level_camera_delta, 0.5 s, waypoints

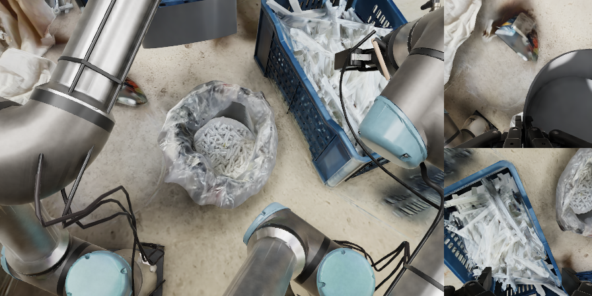R 258 579 353, -2 91 41, -100 -2 1, 88. L -176 635 493, -9 90 -43, 77 34 55, 6. Camera 978, -1 95 32, 100 1 0

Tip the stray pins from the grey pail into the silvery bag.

R476511494495500501500 L492526522518514503494
